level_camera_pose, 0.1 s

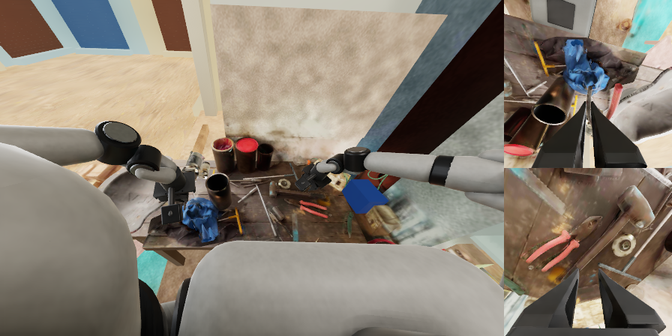R 259 526 393, -11 99 9, -58 -14 81, 31. L -201 421 257, -2 100 8, -97 0 -24, 7. Base. Camera 614, 2 73 69, 100 -3 0
R565632348489599509442486581031 L450605314498600508403500476007 B500500500

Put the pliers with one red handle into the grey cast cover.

R570632345490599507438488578032 L443606315498600508403500477000
